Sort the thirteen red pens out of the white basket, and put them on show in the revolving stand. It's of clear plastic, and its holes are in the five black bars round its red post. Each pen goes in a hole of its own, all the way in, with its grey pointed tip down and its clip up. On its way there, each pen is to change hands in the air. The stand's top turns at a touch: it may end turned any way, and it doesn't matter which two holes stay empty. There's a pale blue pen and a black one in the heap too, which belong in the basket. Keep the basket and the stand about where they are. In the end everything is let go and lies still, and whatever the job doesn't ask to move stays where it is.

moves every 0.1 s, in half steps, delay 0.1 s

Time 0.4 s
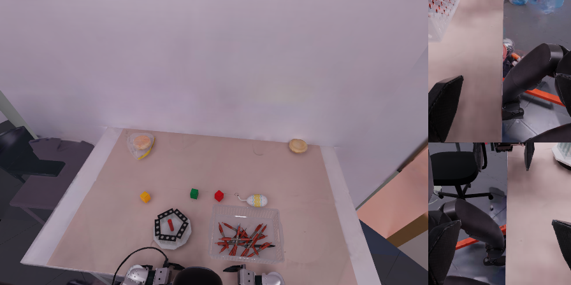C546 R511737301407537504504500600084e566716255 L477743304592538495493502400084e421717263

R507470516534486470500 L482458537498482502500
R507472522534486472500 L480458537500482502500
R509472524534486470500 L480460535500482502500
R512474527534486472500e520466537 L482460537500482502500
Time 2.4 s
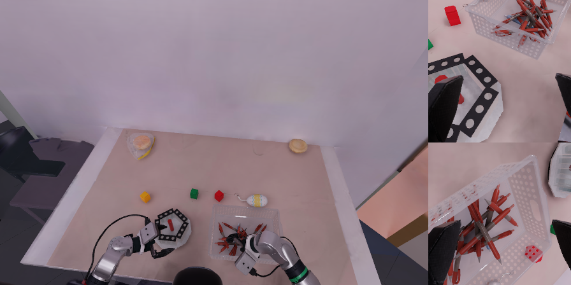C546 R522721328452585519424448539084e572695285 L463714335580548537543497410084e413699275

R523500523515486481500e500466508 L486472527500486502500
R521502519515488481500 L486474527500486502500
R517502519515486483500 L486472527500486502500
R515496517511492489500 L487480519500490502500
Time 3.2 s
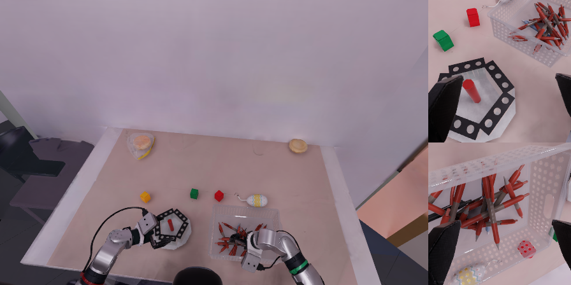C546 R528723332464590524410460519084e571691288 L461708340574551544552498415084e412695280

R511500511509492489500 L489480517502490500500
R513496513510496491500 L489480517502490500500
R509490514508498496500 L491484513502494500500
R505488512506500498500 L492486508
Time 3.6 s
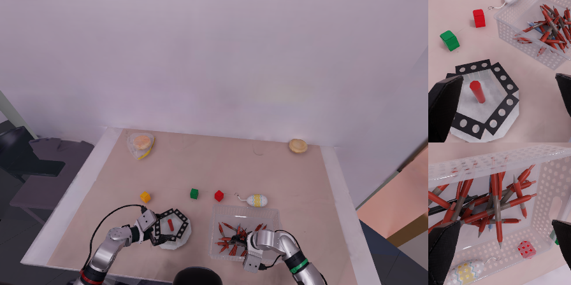C546 R529725332469592524407465513084e571689288 L460706342573551546555497417084e412693281

R503488512506502500500 L492488508
R503488510506502500500 L492486508
R503486510506502502500 L494486506
R501488510 L494486506
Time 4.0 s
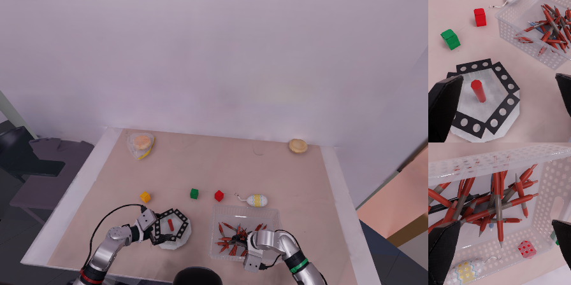C546 R529725332469592525407465512084e571689288 L460707342572552546556497417084e413693281

R500490508 L496488506
R502494504 L496490504
L498494502
hold
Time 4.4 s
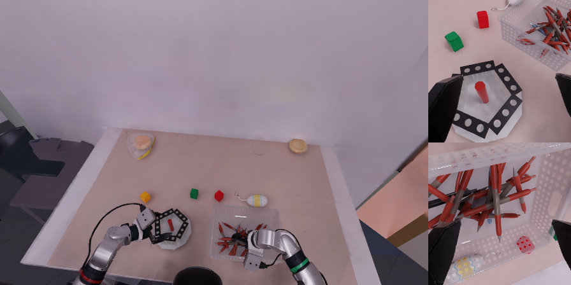C546 R529723333469591527407464512084e571689288 L460705343572551548556498417084e412692281

hold
hold
R499514516494504492460
R498528530487506487460
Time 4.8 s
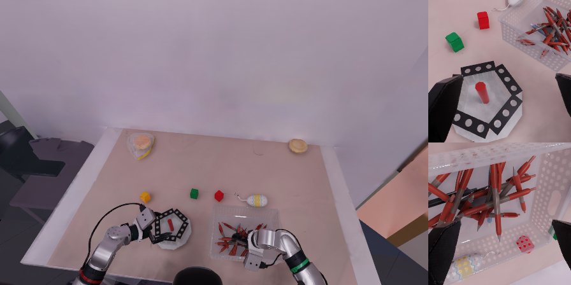C546 R529723334469591527407465512077e571689289 L460705343572551548556498417084e412692281

R500540540481510483460
R508544540479512481472
R508544540481512479485e459490550
R508542538481510481495e459482546
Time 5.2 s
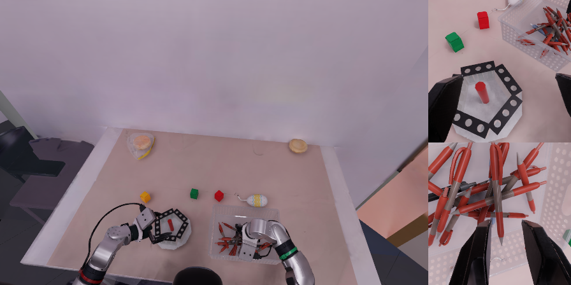C546 R528728341477595520406474519026e565691298 L460705343572551548556498417084e412692281

R509534524485508485500
R506538508490504493500
R502532502
R496530502
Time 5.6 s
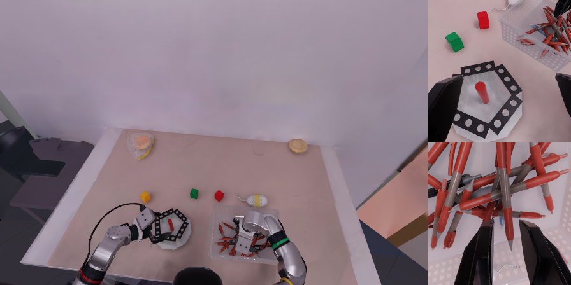C546 R529734346485598514405482526023e560689303 L460705343572551548556498417084e412692281

R496526502
R496524500e496496504
R496518500e498492502
R498518500
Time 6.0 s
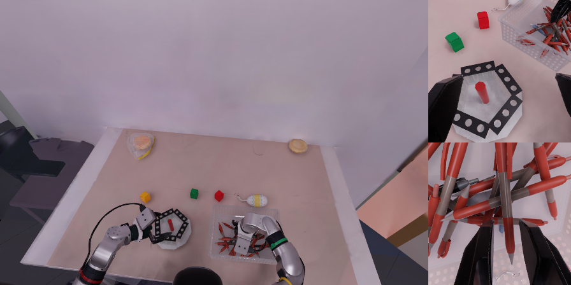C546 R528738346485598514405482525023e559691303 L460705343572551548556498417084e412692281

R498516500
R496516502
R496514500
R498510498
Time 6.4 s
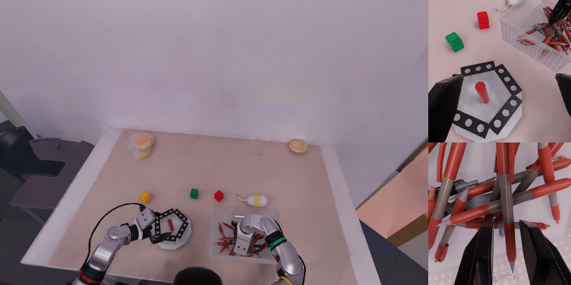C546 R528740346485598514405482524023e559690304 L460705343572551548556498417084e412692281

R500506498
R498504498
R498504496
R498504496
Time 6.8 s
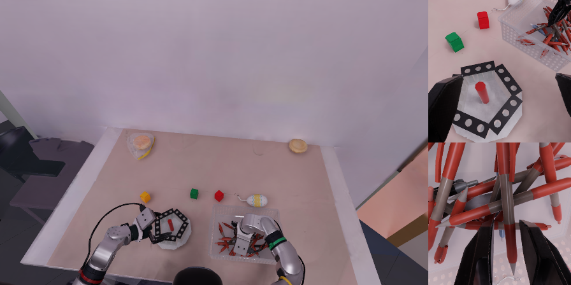C546 R528740347485598514405482525023e558691304 L460705343572551548556498417084e412692281

R500504498
hold
hold
hold
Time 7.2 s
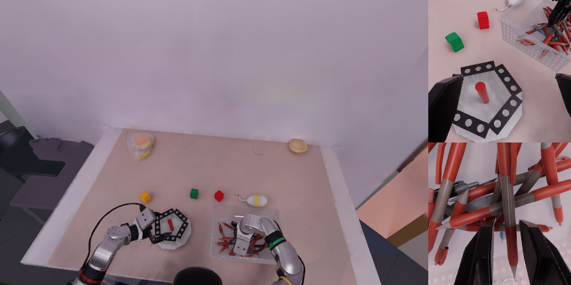C546 R528741346486598514405482525023e558691304 L460705343572551548556498417084e412692281

hold
R500500500500500500477
R500500500500500500477
R500500500500500500491
R500500500500500500493
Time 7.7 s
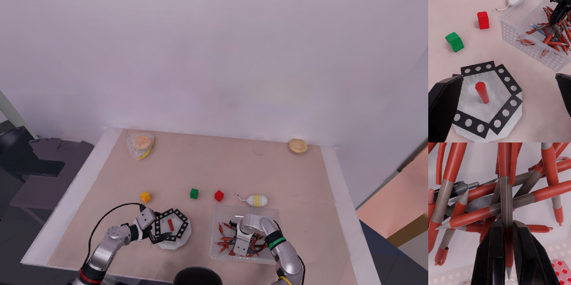C546 R528741346486598514405483525008e558691304 L460705343572551548556498417084e412692281

R498500500500500500493
R500500500500500500493
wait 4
R500488500
R502476500
R502448498
R496424496
R488434501497510512493
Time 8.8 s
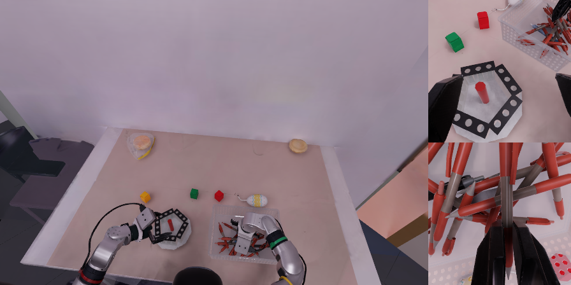C546 R530736347488598514405484526008e559689304 L460705343572551548556498417084e412692281

R482456505491522521493
R483472511489532527493
R483474513490536529493e502482498
R483474513492536529493e504480496
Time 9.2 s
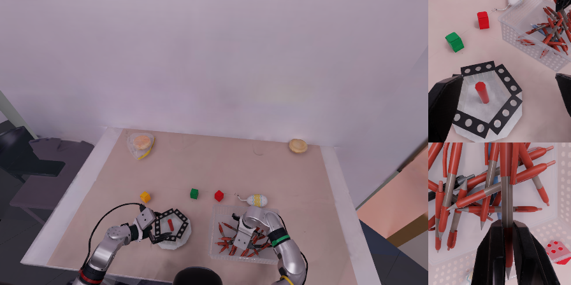C546 R528729347480597511410477538008e559686304 L460705343572551548556498417084e412692281

R486480509489536527493
R484484507487534527493
R482482509487534527493
R484482509488536529493 L516502505495502490500
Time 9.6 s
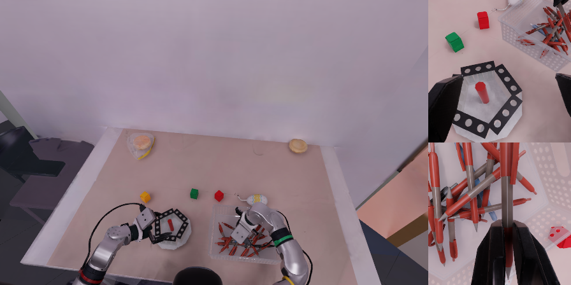C546 R527727349469594511425468558008e560684303 L460705343572551548556498417084e413692282

R484480509488538529493 L535506512491504480500
R482478509488536529493 L547512513485506475460
R480480509488534529493 L549520513480506473460
R482480509488536529493 L547522511481508475467
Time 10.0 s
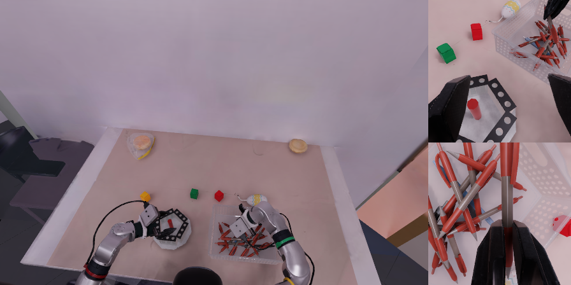C546 R525725350458590512445464576008e561684302 L466704346578544544553490416060e414695286

R482480509488536529493 L547520511483508475486
R482480509488534529493 L547518511483508475495
R481480511488534529493 L551516511484508473500
R483478511490534529493 L551514513484508473500
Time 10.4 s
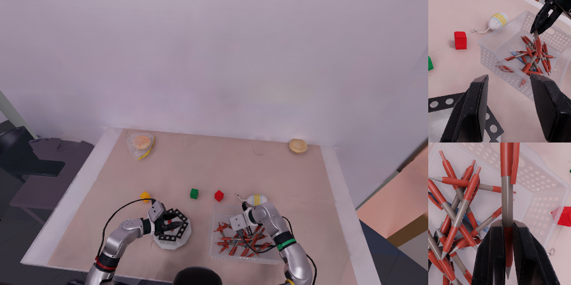C546 R523723352449584516468464588008e563685300 L473706348586534537547473416037e418700292

R483478511488534529493 L551512513484508473500
R481480511488534529493 L551508513487508475500
R479480511488534529493 L551510511487508475500
R481478513488534529493 L551508511487508475500
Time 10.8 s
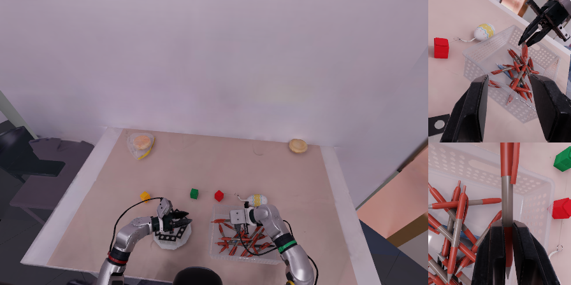C546 R521721354440577521493468595008e564685299 L482708351592523532539459418037e423706297

R481478513488534529493 L553506511486508473500
R486482509493522520493 L536502506491508482500
R486484507493518518493 L534502504493508484500
R486482509495518518493 L534502504495508484500
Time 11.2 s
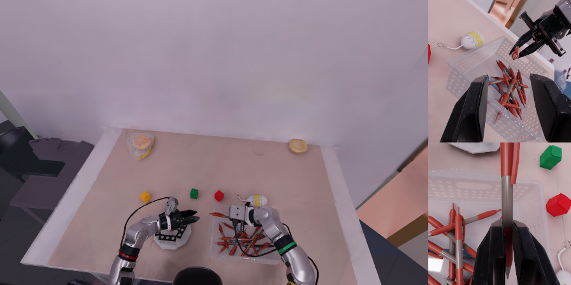C546 R519720355435571528514475596008e564686299 L488710354595512528530448420037e429710300

R486482509493520518493 L538502504495508484500
R488486505497512514493 L526502501497506490500
R490486507497510512493 L524500499498506492500
R488486507497510512493 L524498499498506492500
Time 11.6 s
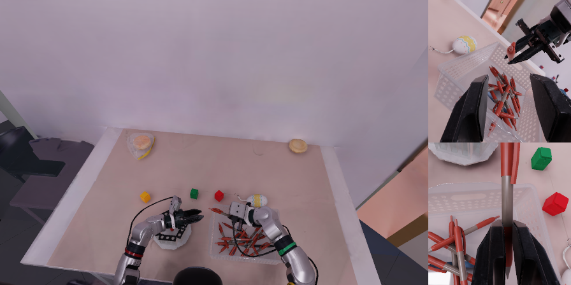C546 R518719357433567532525480595008e564686298 L492710355596505526524442422037e432712302

R488486507497512512493 L526500499498506492500
R488486507497510512493 L526500499500506492500
R486486505497510512493 L526498499500506492500
R488486505497510512493 L526498499500506492500
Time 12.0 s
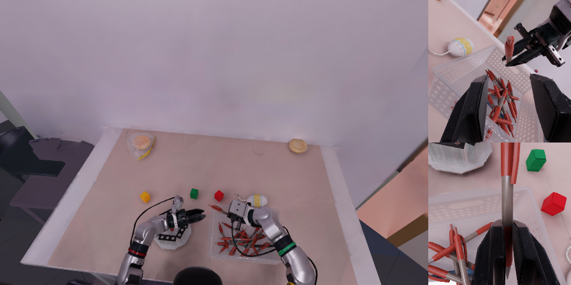C546 R517718358432564535533484593008e564686298 L495711356597501525521439423037e434713303

R490488503498506508493 L522496497500506494500
R492490500 L518496493502506498500
R494490500 L514496491502506500500
R492490500 L514496491502506500500
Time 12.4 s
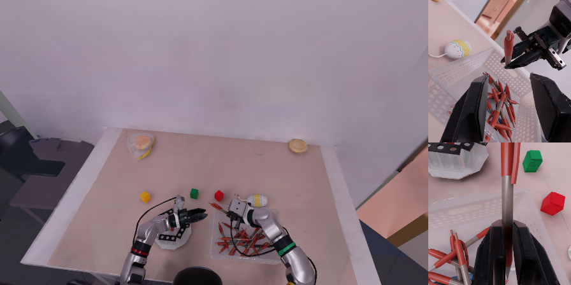C546 R516718358432563537537486592008e564687299 L496711357597499525519437424037e436713304

R494490500 L514496491504506500500
R496492500 L514496491504506500500
R496494500 L510496493
R498496500 L508496496
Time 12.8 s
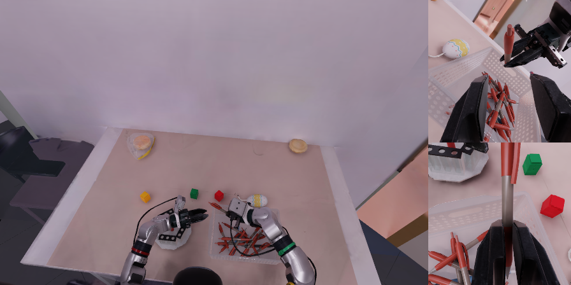C546 R515717358431562537537486592008e564687299 L497711356597498523517438424037e436713304

L504498498
L502498498
hold
hold
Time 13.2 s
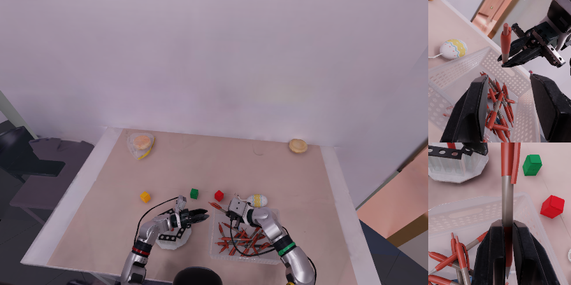C546 R515717358431562537537486592008e564686299 L498711356597498522516439423037e436713304

hold
hold
L517486521498500498493
L534470540496502496493
L532476540494502498500
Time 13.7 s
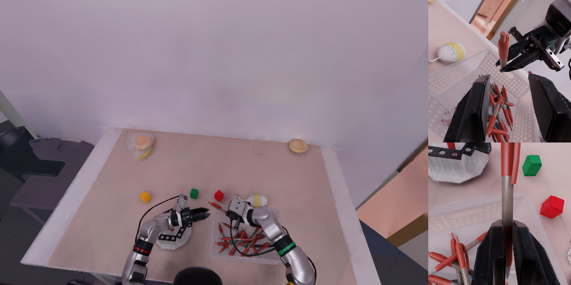C546 R515716358431562537537486592008e564686299 L500708358598497522515439422033e438712306

L518496527492500502495
L511500517496500502495
L509500510498500502491
L504502504498500502493
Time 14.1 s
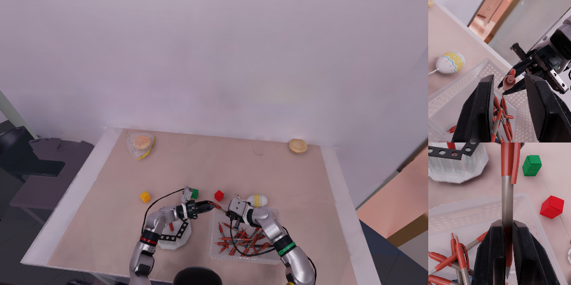C546 R515716358431562537537486592008e564686299 L504705362598497521514437424026e443708311

hold
hold
hold
hold
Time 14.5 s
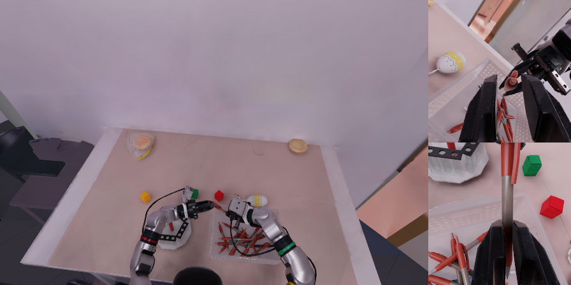C546 R515716358431562537537486592008e564686299 L504705363598497521515437424021e443708311

L502500500500500500479
L500500500500500500479
L500500502500500500493
L500500502500500500493
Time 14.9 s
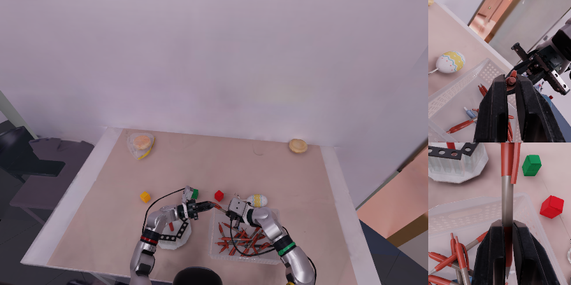C546 R515716358431562537537486592008e564686299 L504705363598497521515437424008e443708311

L500500500500500500493
R500500500500500500519
R500500500500500500519
R500500500500500500514
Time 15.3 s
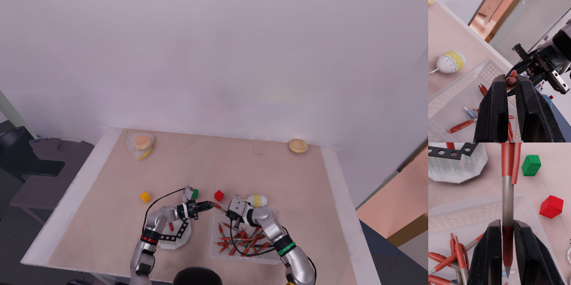C546 R515716358431562537537486592018e564686299 L504705363598498521515437424008e444707311

hold
hold
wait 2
R521482489
R543464478
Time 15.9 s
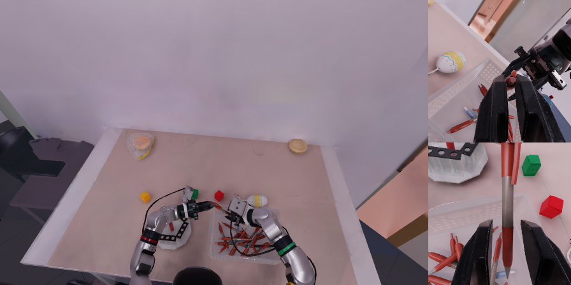C546 R516716358431562537537486592026e565686298 L504705363598498521515437424008e443707312

R538470472498496492506 L478492505505500514493
R522484471493490484506 L459486510508500530493
R515500475491488476500 L443482511510498539493
R525512479488492471500 L440488509508498542493
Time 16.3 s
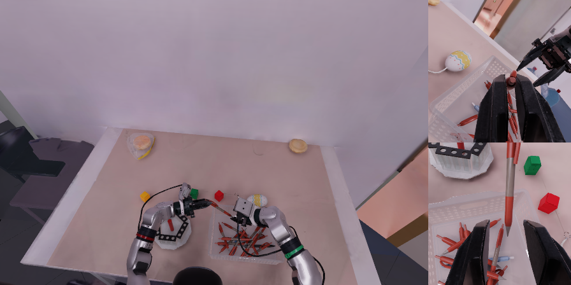C546 R520710354432565533532486594031e567682295 L500702364597506521521442421008e441703312

R525520483488492471500 L434488510506498542493
R523522483488492471500 L434486510506498542493
R521524485488492471500 L429492514506496544493
R519526485488492471500 L429496514506494544493
